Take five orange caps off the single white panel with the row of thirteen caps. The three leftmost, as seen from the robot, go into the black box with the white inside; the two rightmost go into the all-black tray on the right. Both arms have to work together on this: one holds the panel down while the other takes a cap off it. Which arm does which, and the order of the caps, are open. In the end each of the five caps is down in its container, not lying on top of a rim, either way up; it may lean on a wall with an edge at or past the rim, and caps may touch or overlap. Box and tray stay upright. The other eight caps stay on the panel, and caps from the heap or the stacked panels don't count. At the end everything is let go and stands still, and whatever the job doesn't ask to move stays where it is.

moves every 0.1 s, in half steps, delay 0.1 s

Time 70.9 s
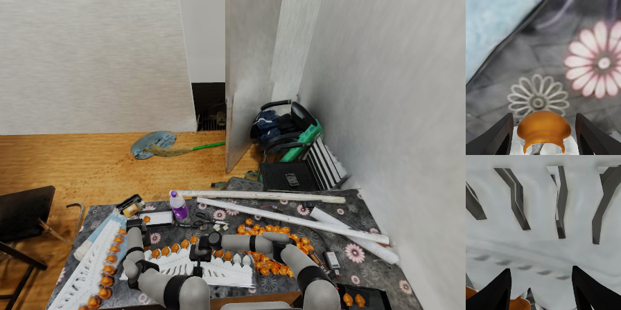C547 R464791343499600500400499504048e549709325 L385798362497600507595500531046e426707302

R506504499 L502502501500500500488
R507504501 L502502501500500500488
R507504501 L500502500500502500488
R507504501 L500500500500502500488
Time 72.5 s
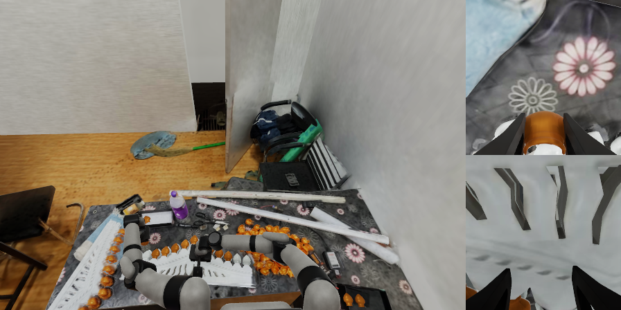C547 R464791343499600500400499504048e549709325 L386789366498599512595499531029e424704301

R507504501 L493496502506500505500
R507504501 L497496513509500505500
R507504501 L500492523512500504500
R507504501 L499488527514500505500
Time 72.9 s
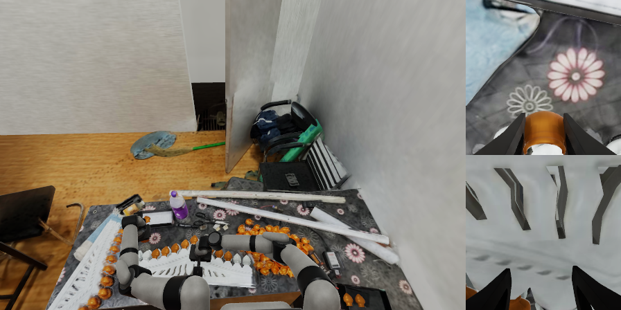C547 R464791343499600500400499504048e549709325 L386788369495598518595499530029e421704297

R507504501 L497490520511500506500
R507504501 L501494518509500505500e496498495
R507504501 L500494523512498504500
R507504501 L500494526512500504500
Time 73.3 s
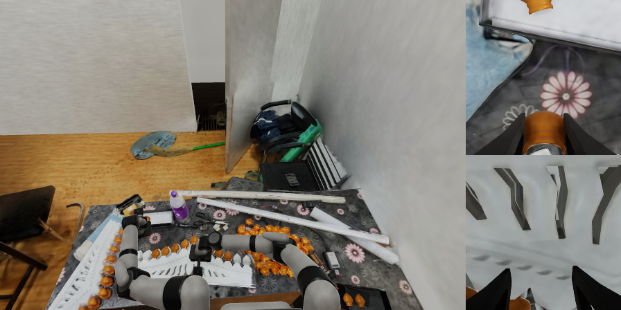C547 R464791343499600500400499504048e549709325 L386785375492596527595499530029e421705296

R506504499 L502494527514500505500
R507504501 L501498521509500505500
R507504501 L503500520509500505500
R506504499 L501496528512500504500
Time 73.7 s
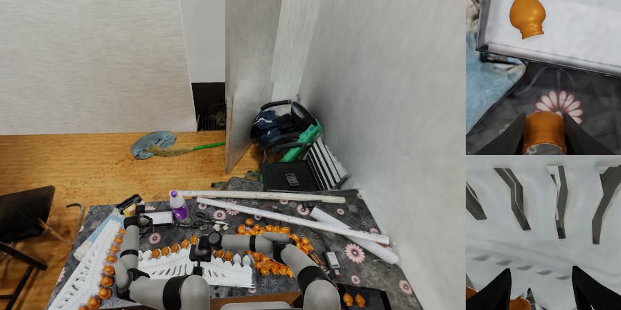C547 R464791343499600500400499504048e549709325 L387784380490593535595500530029e420706295

R507504501 L502498527512500504500
R507504501 L505500529512500504500
R507504501 L502500524511500506500
R507504501 L502502524512500504500
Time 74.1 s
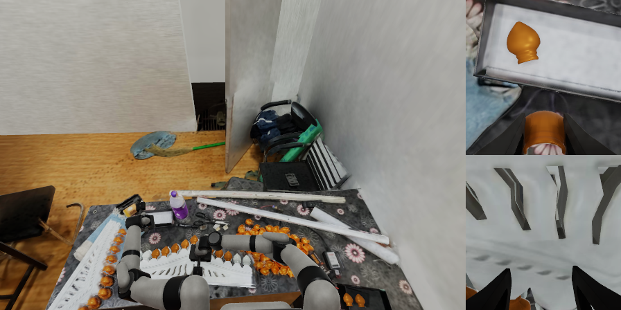C547 R464791343499600500400499504048e549709325 L387783386487589543595499530029e421707295

R507504501 L500502526512500504500
R506504499 L502502527511500506500
R507504501 L505502526512500504500
R507504501 L501502521511500506500
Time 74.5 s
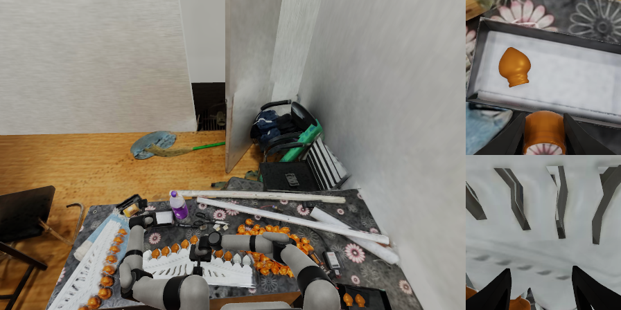C547 R464791343499600500400499504048e549709325 L389782392486585551596499529029e422709296

R507504501 L498504509505500504500
R507504501 L500506510505500504500
R507504501 L499504517508500503500
R507504501 L499506514508498503500
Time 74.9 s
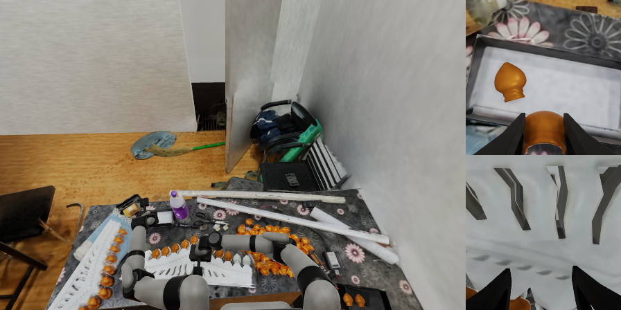C547 R464791343499600500400499504048e549709325 L389782396483581556596500529029e423711296

R507504501 L500508513506498502500
R507504501 L500504513506500502500
R507504501 L500504510
R507504501 L499502512506500502500
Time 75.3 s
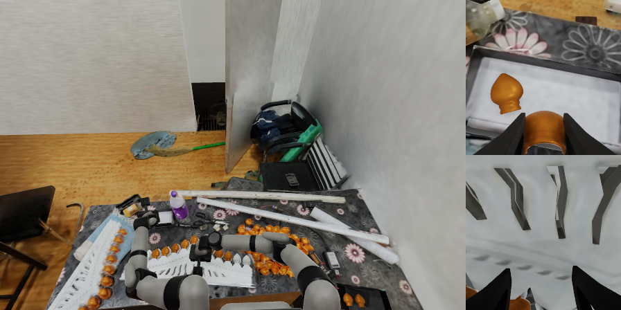C547 R464791343499600500400499504048e549709325 L389783398482578559596500529029e425713297

R507504501 L501502511
R507504501 L501500511504500501500
R507504501 L501504511504502501500
R507504501 L501502508
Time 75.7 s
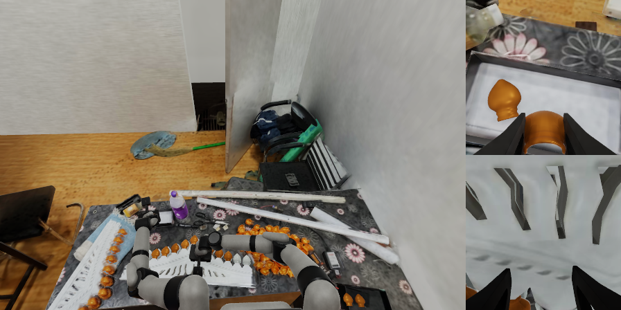C547 R464791343499600500400499504048e549709325 L389784400481576562596500529029e426713298

R507504501 L499500507503500502500
R507504501 L498500509506500502500
R507504501 L498506509
R507504501 L498508506503500502500
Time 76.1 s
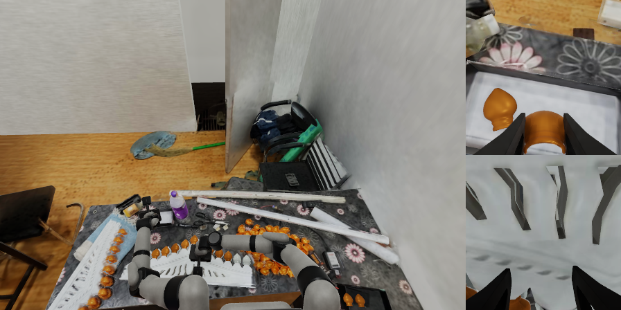C547 R464791343499600500400499504048e549709325 L390784402481574564596500529029e426714299

R507504501 L502510507504500501500e510516500
R507504501 L502508507506500502500e508518499
R507504501 L505512504
R507504501 L506512502
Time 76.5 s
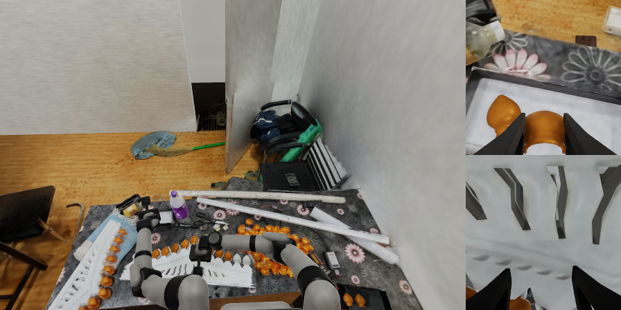C547 R464791343499600500400499504048e549709325 L388784404479571567595500530029e428716299

R507504501 L506504502
R507504501 L498502499
R507504501
R507504501
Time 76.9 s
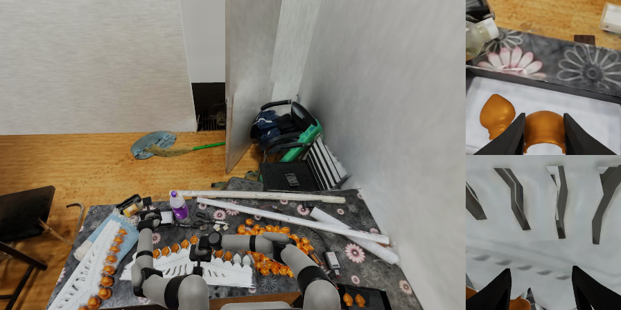C547 R464791343499600500400499504048e549709325 L389785404479571567595500530029e428717299

R507504501
R507504501
R507504501
R507504501
R507504501
R507504501
R507504501
R507504501
R506504499 L498510499
R507504501 L497522500
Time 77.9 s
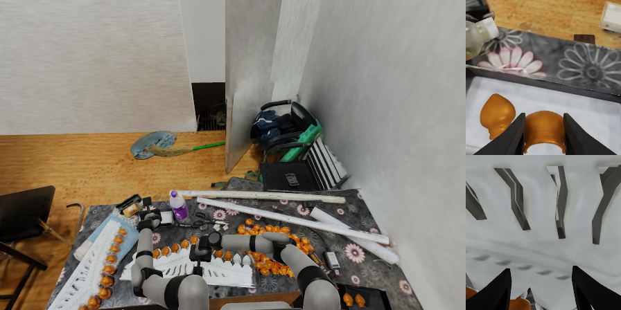C547 R464791343499600500400499504048e549709325 L389786404479571567596500529029e429717300

R507504501 L500532500
R507504501 L508530503
R507504501 L506514505
R507504501 L504508505
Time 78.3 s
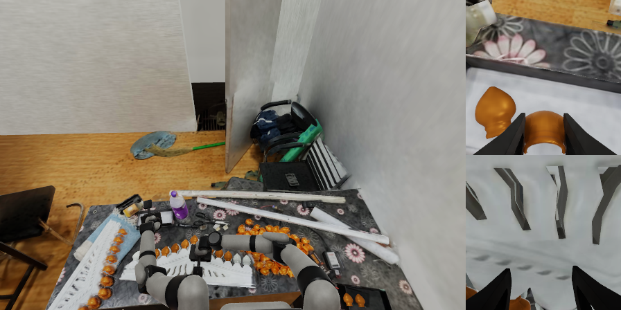C547 R464791343499600500400499504048e549709325 L389792403479572566596501529029e431718302

R507504501 L499510504
R507504501 L500508503501500498520
R507504501 L505502504501500498520
R507504501 L504496505503500500514
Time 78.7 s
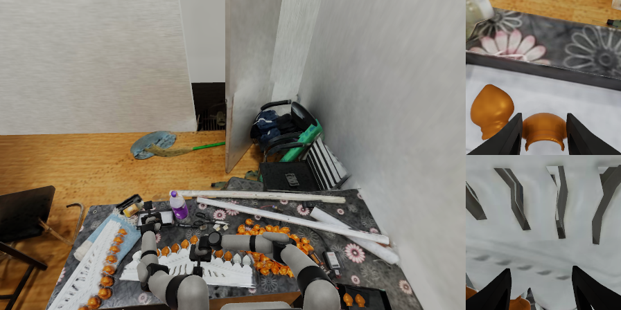C547 R464791343499600500400499504048e549709325 L389794403480572566596500529040e433718303

R507504501 L500496503
R507504501
R507504501
R507504501
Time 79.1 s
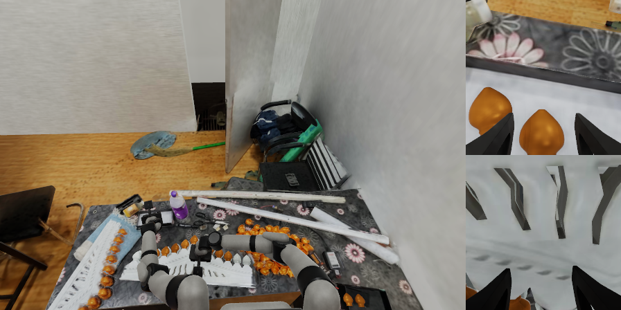C547 R464791343499600500400499504048e549709325 L389794403480571567596500529047e433718303

R507504501 L502488501
R507504501 L500478500
R507504501 L495480496
R507504501 L494486488492502501500
R507504501 L500490480486504499500
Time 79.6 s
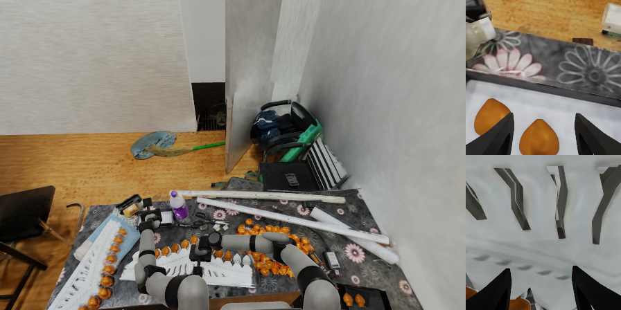C547 R464791343499600500400499504048e549709325 L389789405480571568596499529047e430717301

R506504499 L501484486490502500500
R507504501 L498480486492502501500
R507504501 L504488475489504501500
R507504501 L503490470487504500500
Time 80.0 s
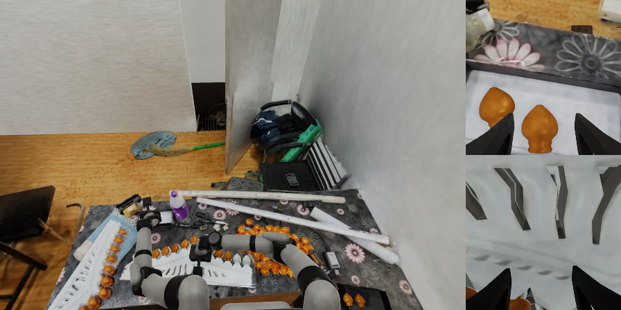C547 R464791343499600500400499504048e549709325 L390786402483575563596500526047e427715299

R507504501 L500492467487504500500
R507504501 L500496467486504502500
R507504501 L503498467487504500500
R507504501 L506498466487504500500
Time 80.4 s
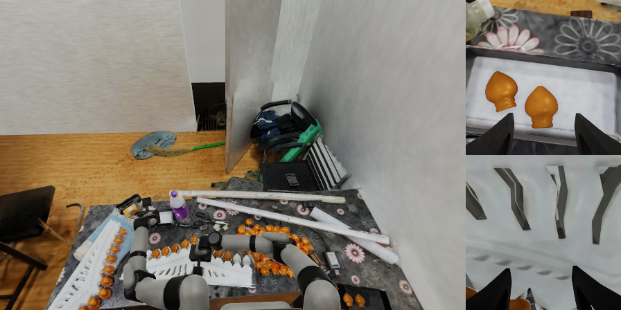C547 R464791343499600500400499504048e549709325 L391783397486580558597501523047e423712295

R507504501 L504500462486502502500
R507504501 L504502462486504499500
R507504501 L504502465486504499500
R507504501 L504502465487504500500e489500484
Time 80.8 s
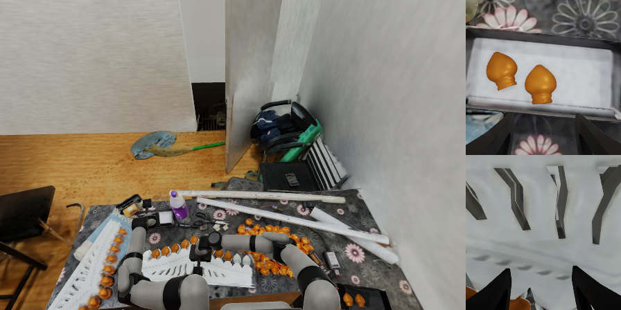C547 R464791343499600500400499504048e549709325 L393782391487585552598502521047e420710292

R507504501 L510502467488504499500e491502483
R507504501 L505506464486504499500
R507506501 L499502462486504499500
R507504501 L503498467488504499500
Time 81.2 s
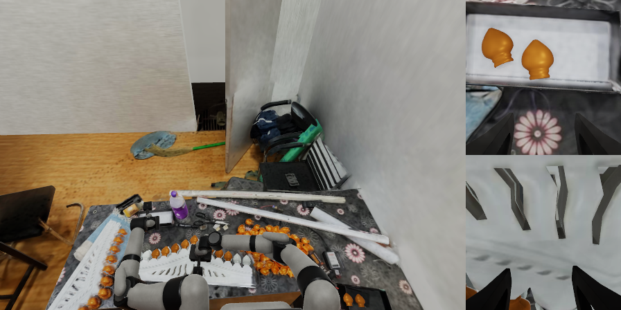C547 R464791343499600500400499504048e549709325 L394781385490589545598502517047e418709290

R507504501 L507502468487504500500
R507504501 L508508463486504499500
R507504501 L508508463487504500500
R507504501 L505504464487504500500
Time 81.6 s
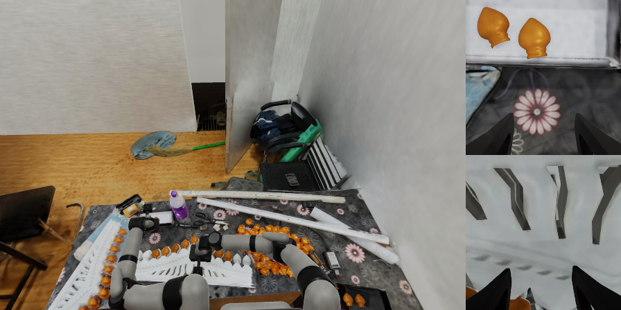C547 R464791343499600500400499504048e549709325 L396781380493592539599502514047e416706288

R507504501 L505504464487504500500
R507504501 L505506464487504500500
R507504501 L505506464486504499500
R507504501 L507508462486504499500
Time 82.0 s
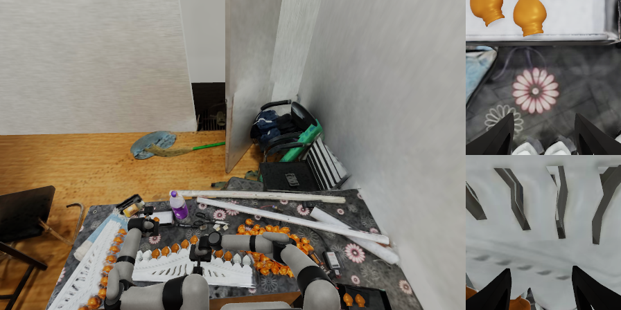C547 R464791343499600500400499504048e549709325 L397781374494595532599502511047e415704286

R507504501 L508506466486506499500
R507504501 L509504469488506499500
R507504501 L508506466488504499500
R507504501 L507502468488504499500
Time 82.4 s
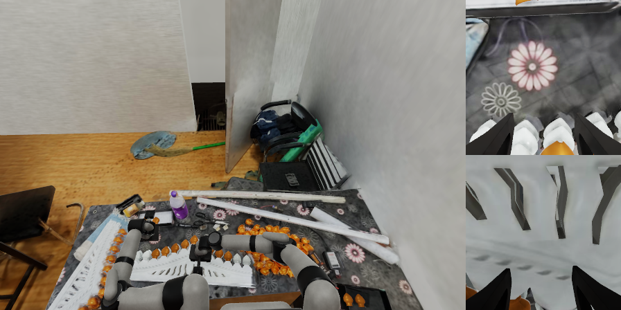C547 R464791343499600500400499504048e549709325 L399781368496597524600502507047e414702284

R507504501 L507508465486504499500
R507504501 L510510465486506499500
R507504501 L510506470488506499500
R507504501 L504502478493502499500
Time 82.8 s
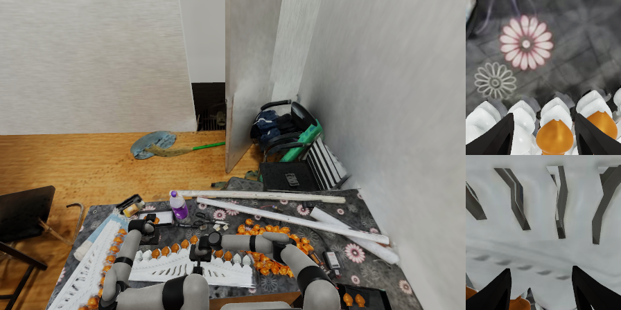C547 R464791343499600500400499504048e549709325 L401782362497599517600502504047e413701284

R507504501 L503504480493502499500
R507504501 L504506478491504498500
R507504501 L504510475490504500500
R507504501 L504506478490504500500
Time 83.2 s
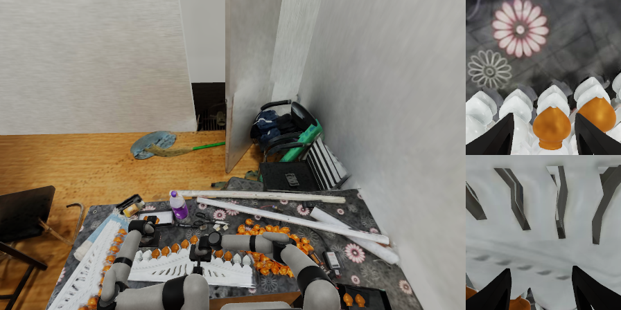C547 R464791343499600500400499504048e549709325 L402783358499599512600501503047e413700283

R507504501 L503506480493502499500
R507504501 L502504484494502501500
R507504501 L501504486494502501500
R507504501 L505506484493502499500
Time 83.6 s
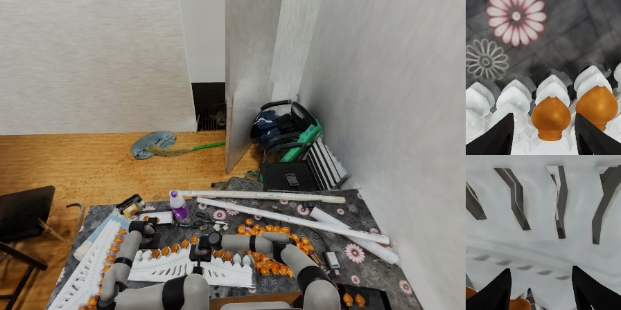C547 R464791343499600500400499504048e549709325 L402784356499600509600501501047e413699283

R507504501 L504506485494502498500
R507504501 L504504485496504499500
R507504501 L500504487
R507504501 L499504489494502501500
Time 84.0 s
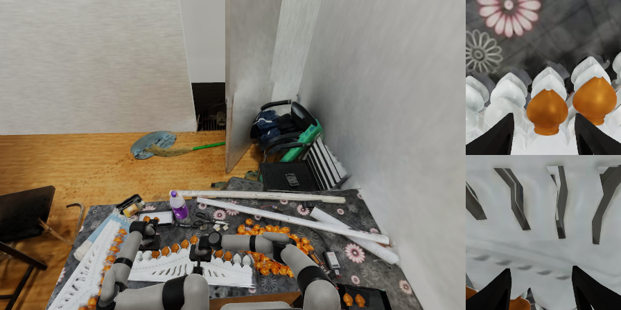C547 R464791343499600500400499504048e549709325 L403784354500600506600500500047e413699283

R506504499 L500508487493502499500e504490508
R507504501 L504510488493502499500e504490508
R507504501 L500504497
R507504501 L498502499499502502500
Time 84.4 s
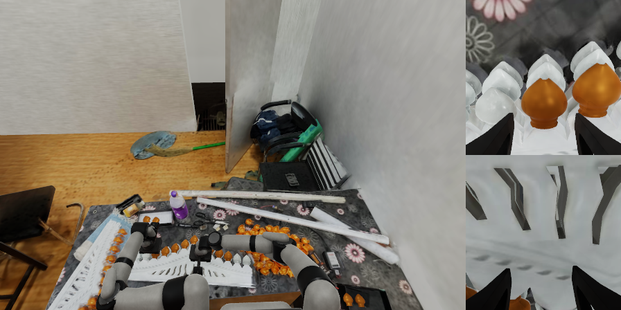C547 R464791343499600500400499504048e549709325 L404786350500600501600500498047e413698283

R507504501 L498506493497502500500
R507504501 L499506494496502499500
R507504501 L499506494
R507504501 L501504496
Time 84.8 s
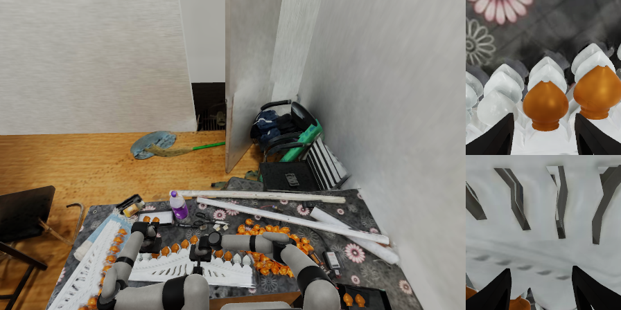C547 R464791343499600500400499504048e549709325 L404787351500600501600500497047e413698284

R507504501
R507504501
R506504499
R507504501 L498500496
R507504501
R506504499
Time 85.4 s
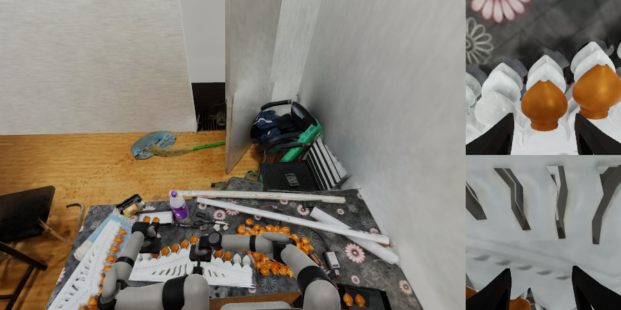C547 R464791343499600500400499504048e549709325 L404787350500600500600500497047e413698284

R507504501
R507504501
R507504501
R507504501
R506504499
R507504501
R507504501 L501508496500498500500
R507504501 L503514490502496501500
R507504501 L502520491
R507504501 L499526492
R507504501 L502518501500500500494
R507504501 L502514501501500498494
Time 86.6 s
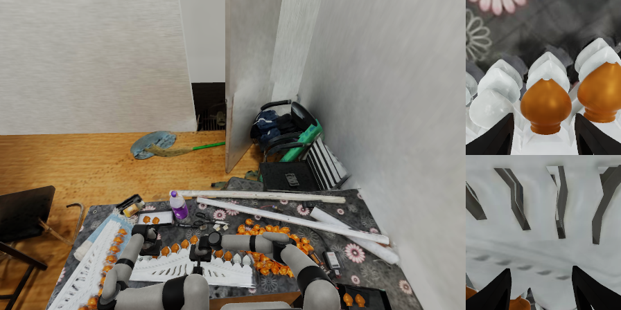C547 R464791343499600500400499504048e549709325 L403790349499600500600501499046e413699283

R506504499 L502508501501500498488
R507504501 L500506500500500500488
R507504501 L500504500500500500488
R507504501 L500504500502500501488
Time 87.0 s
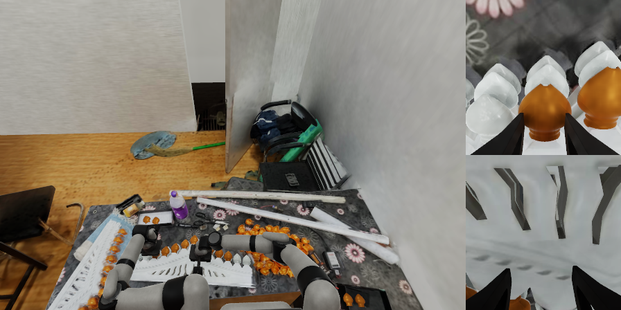C547 R464791343499600500400499504048e549709325 L404791349500600500600500498030e414700284

R507504501 L500496500502500501488
R507504501 L502490501500500500494
R507504501 L498480499500500500494
R507504501 L501472498500500500494
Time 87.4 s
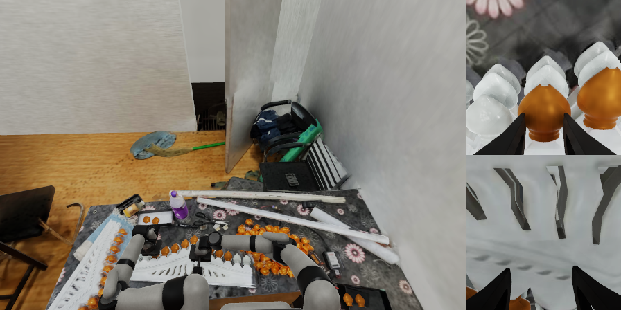C547 R464790343499600500400499504048e549709325 L404791349500600500600500499029e413700283

R509506502 L500474500500500500504
R508506503 L502472514504500501500e498474503
R508504506 L500470526510498503500e498474503
R508504506 L498478522509498502500
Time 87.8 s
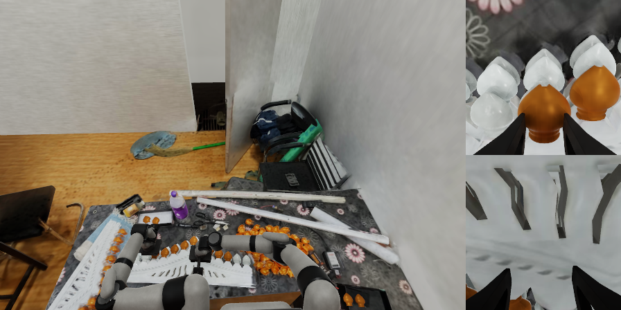C547 R464791342499600500400499503048e549709325 L404787349501600501600499499029e413697283

R508504506 L493488519508498503500
R506504505 L496490528510498503500
R508504506 L497486536512498504500
R508506506 L499488537512498501500
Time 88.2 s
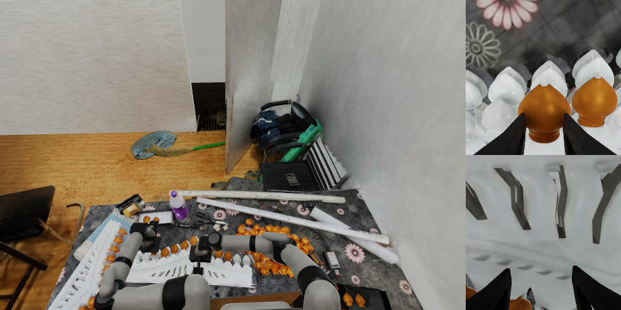C547 R464791342499600500400499503048e549709325 L403785352498600506600502500029e413695283

R506504505 L501490531510498500500
R506502505 L497490530509498502500
R508498506 L494490534510498503500
R508496506 L495490539512498504500
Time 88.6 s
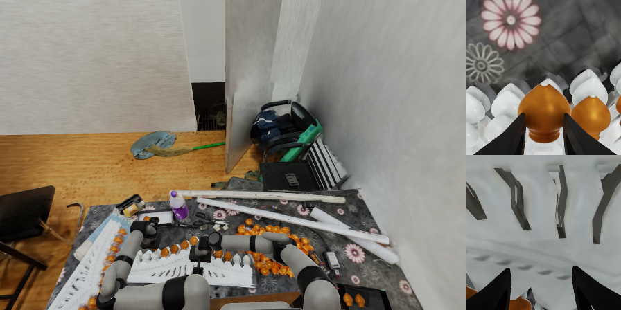C547 R464791342499600500400499503048e549709325 L403784358498599511600502501029e413697284

R506492505 L495492536512496504500
R505492506 L496492532510498503500
R505484506 L497492530510498503500
R504476505 L494494534510498503500
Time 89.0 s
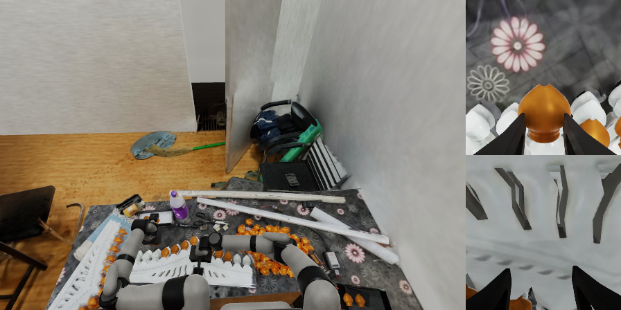C547 R465790342499600499400499503048e550709325 L403783363496598517600503503029e414698286

R501470506 L495492536510496503500
R491464505 L496492538510496503500
R491466505 L497492533510498503500
R492466507503500502540 L496494532510498503500
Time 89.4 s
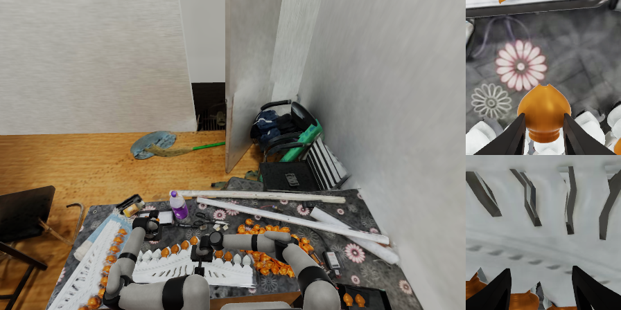C547 R466788342501600499400501503048e551708326 L402783369495597523600504504029e415700288

R491462508503500502540 L493494532512498504500
R491458508502500501528 L496494538512498504500
R491456508500500503508 L495494536510498503500
R492462507 L495494529508498503500
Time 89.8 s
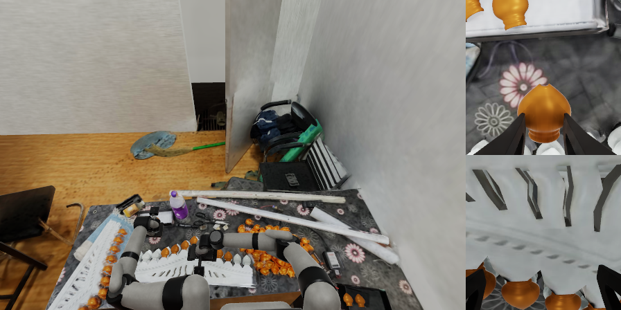C547 R466784342501600499400501503089e552706327 L402783375493596528600506506029e417702289

R492468507e499472507 L496492532510496503500
R491470505e497470508 L497492536513496503500
R491468508 L495496536512498504500
R489470504 L494498534510498503500
